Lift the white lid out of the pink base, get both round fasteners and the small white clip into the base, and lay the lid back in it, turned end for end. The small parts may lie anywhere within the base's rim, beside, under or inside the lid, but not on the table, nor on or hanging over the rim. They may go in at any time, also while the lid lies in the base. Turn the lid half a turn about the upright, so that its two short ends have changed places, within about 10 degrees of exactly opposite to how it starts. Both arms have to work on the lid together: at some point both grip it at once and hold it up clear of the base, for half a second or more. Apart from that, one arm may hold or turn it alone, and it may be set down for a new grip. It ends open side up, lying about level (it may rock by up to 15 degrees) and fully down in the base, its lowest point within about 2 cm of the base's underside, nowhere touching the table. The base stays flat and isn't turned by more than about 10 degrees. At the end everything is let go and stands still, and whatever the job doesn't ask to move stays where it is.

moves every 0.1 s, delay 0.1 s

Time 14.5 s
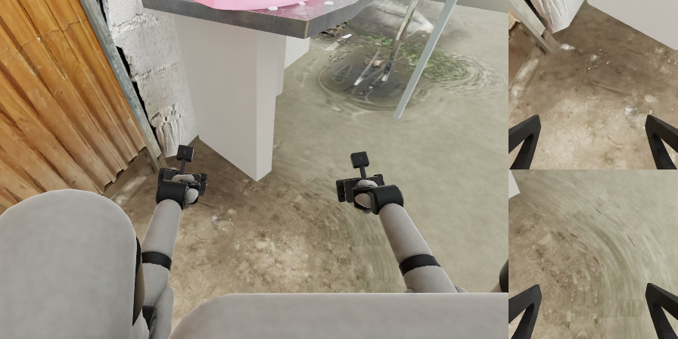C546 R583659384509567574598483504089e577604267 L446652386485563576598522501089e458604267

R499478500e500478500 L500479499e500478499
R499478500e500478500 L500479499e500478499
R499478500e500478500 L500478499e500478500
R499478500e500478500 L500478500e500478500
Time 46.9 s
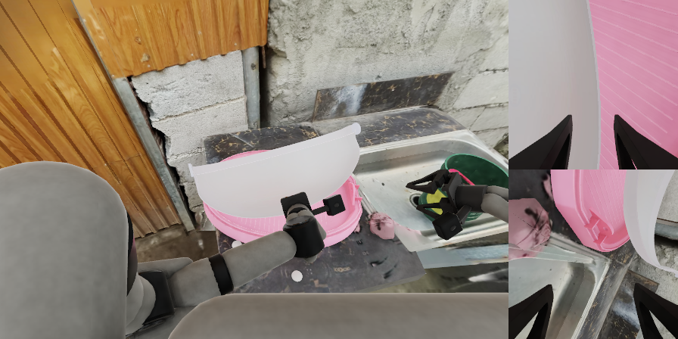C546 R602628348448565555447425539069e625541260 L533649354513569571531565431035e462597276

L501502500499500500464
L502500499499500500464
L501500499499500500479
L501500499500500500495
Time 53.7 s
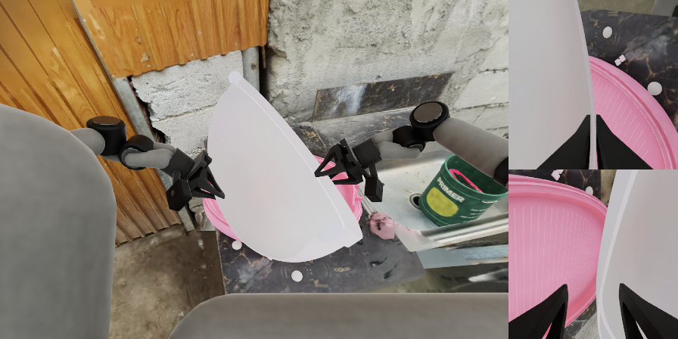C546 R542616353424565496435425489043e606561287 L485613336571569484430566474005e422547280

R498499501500499500460
R499498500500499500470
R500499500500499500491
R500499500500499499494
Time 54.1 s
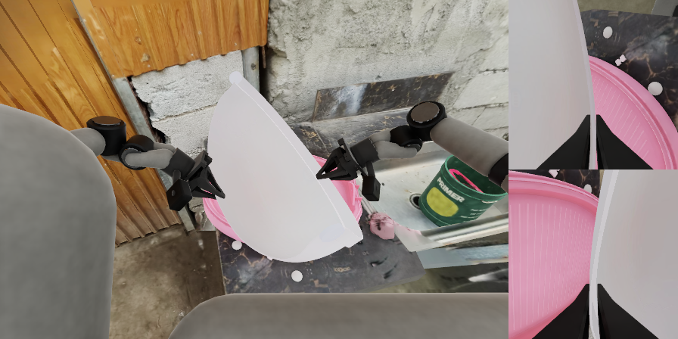C546 R541616353424565497436424489007e605562287 L485613336571568484430566474005e422547280

R500499500500499499494
R500500499500500500494
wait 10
L500499500500500500540
L500499500500500500540
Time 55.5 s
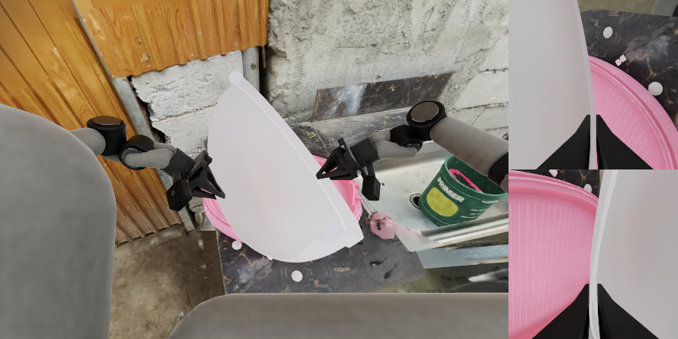C546 R541616353424565497436424488007e605562287 L485613336571568484430566474013e422547280

L500499499500500500532
R499498500 L500500499499500500511
R499498500
hold
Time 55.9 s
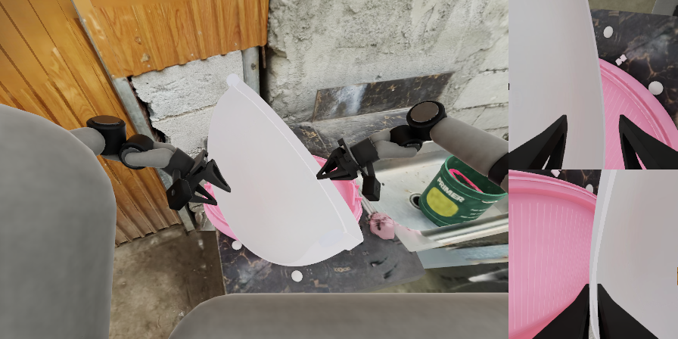C546 R541616353424565497435425488006e605562287 L485613337571568484430567474044e422547280

hold
hold
L496496500
L492492501
R501499500500502500494 L482483504
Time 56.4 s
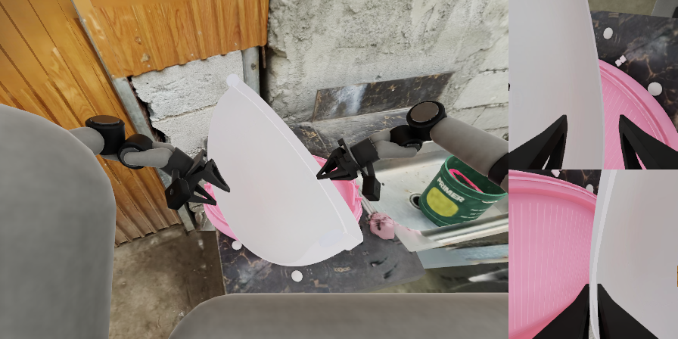C546 R541616353424565497435425488006e606561286 L483611336572568483430567474044e422544280

R502500499500504500494 L475476506
R504500497500510500494 L469480505500496503500
R506503495500514500494 L470485501499494504500
R509505493500518500494 L472497493496491506500
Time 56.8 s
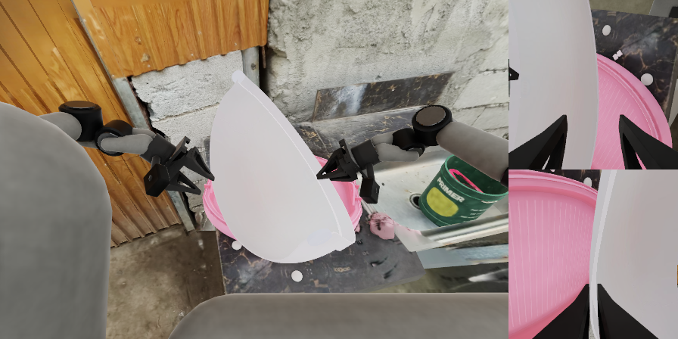C546 R542617353425565506434425495006e610559282 L474604337571569485430565471044e421539278

R510507492499521500494 L473505490495488508500
R507507490499522501494 L470510485494485511500
R506507491499522500494 L467510483494483512500
R504507492499521500494 L463511482494481513500
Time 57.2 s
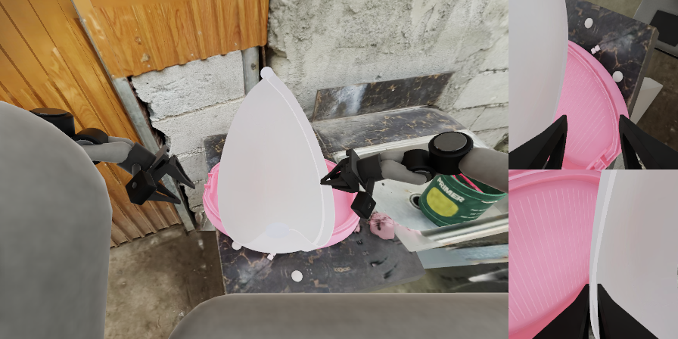C546 R544619350430564531437424516006e619553271 L461609331562578493430550448044e417530268

R502506493499521500494 L462511482493481513500
R500507494500522500494 L464511481493482513500
R497507493499521501494 L465511482493482513500
R495506494499521501494 L465511481493482512500
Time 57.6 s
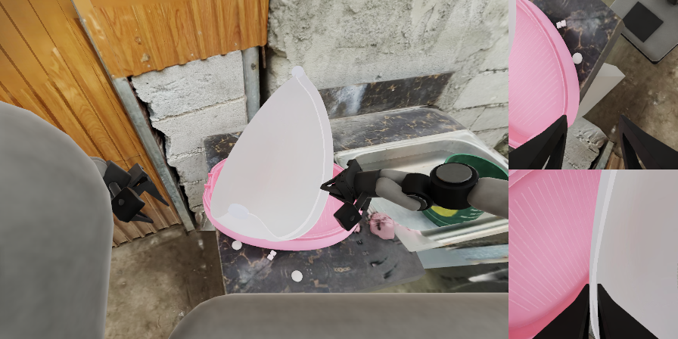C546 R543622348443564551445423534006e621552264 L447615323548588498439532427044e416522258

R495506496500521501494 L464511481493481512500
R492505497500521501494 L464511481493481513500
R490507498500521500494 L466511481493482513500
R485504501500520501494 L467510481493482512500
